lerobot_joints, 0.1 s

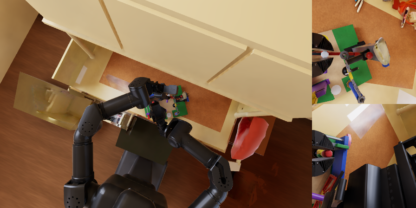R joints -95 -24 97 -99 -115 31 -36, 517 103 149, 51 48 -71, 68 -73 -1, 15. L joints -102 23 -101 -69 56 45 -47, 602 33 147, 13 -45 -88, -97 -23 -3, 13. Camera 413 46 1126, 11 4 -99, 38 -93 0
{"right_j1.pos": -94.6, "right_j2.pos": -24.4, "right_j3.pos": 96.6, "right_j4.pos": -99.3, "right_j5.pos": -115.1, "right_j6.pos": 31.4, "right_j7.pos": -36.5, "right_grip.pos": 16, "left_j1.pos": -101.9, "left_j2.pos": 22.9, "left_j3.pos": -101.1, "left_j4.pos": -69.1, "left_j5.pos": 56.5, "left_j6.pos": 44.7, "left_j7.pos": -46.7, "left_grip.pos": 14}

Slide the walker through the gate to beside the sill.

{"right_j1.pos": -95.2, "right_j2.pos": -25.0, "right_j3.pos": 96.9, "right_j4.pos": -99.0, "right_j5.pos": -113.6, "right_j6.pos": 32.6, "right_j7.pos": -33.3, "right_grip.pos": 0, "left_j1.pos": -101.9, "left_j2.pos": 22.9, "left_j3.pos": -101.1, "left_j4.pos": -69.1, "left_j5.pos": 56.5, "left_j6.pos": 44.7, "left_j7.pos": -46.7, "left_grip.pos": 0}
